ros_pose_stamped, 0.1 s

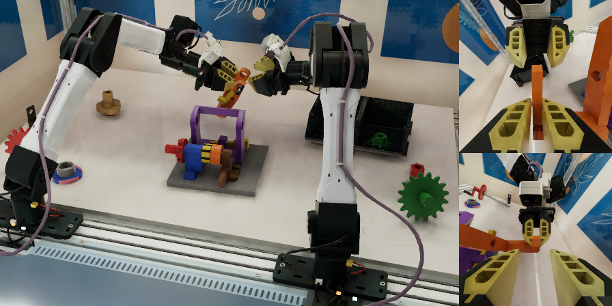R 472 -46 174, 18 96 -21, 93 -9 36, 43. L 491 7 141, 0 -96 -27, -93 10 -35, 12. Camera -816 -344 756, 82 23 -52, 27 -96 0
right_pose: {position: {x: 0.4720, y: -0.0460, z: 0.1735}, orientation: {x: -0.494, y: -0.600, z: -0.550, w: 0.305}}
right_gripper: {position: 0.0427}
left_pose: {position: {x: 0.4915, y: 0.0074, z: 0.1410}, orientation: {x: 0.447, y: -0.658, z: 0.499, w: 0.342}}
left_gripper: {position: 0.0119}

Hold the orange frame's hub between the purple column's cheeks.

right_pose: {position: {x: 0.4734, y: -0.0430, z: 0.1728}, orientation: {x: -0.496, y: -0.599, z: -0.551, w: 0.304}}
right_gripper: {position: 0.0429}
left_gripper: {position: 0.0000}
